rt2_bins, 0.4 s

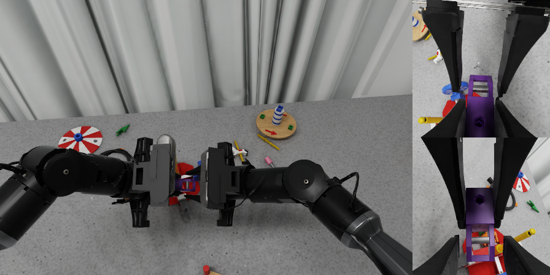R 305 -37 176, 37 76 -53, 88 -11 46, 37. L 299 1 193, 30 -64 -71, -89 9 -46, 22. Camera 2 -30 654, 66 -7 -75, -10 -99 0

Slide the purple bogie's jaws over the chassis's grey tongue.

0 128 128 127 128 129 128 163 128 128 128 128 128 128 255
